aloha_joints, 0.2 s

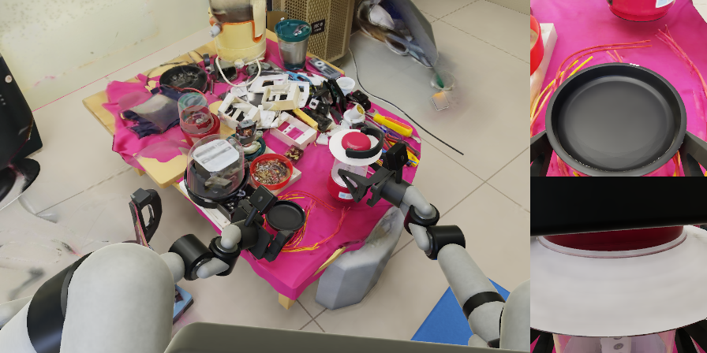R joints -10 23 -16 -75 25 -16 -43, 590 -112 119, 65 76 -2, 76 -65 0, 75. L joints -10 47 -43 -106 31 8 -4, 471 52 44, 63 -62 -46, -70 -72 0, 83. Camera -42 46 794, 65 4 -76, 7 -100 1
[-0.170, 0.817, -0.755, -1.845, 0.533, 0.136, -0.067, 0.92, -0.173, 0.403, -0.275, -1.309, 0.444, -0.285, -0.742, 0.84]

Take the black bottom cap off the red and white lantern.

[-0.144, 0.787, -0.751, -1.818, 0.517, 0.118, -0.039, 0.47, -0.168, 0.371, -0.265, -1.269, 0.420, -0.317, -0.722, 0.38]
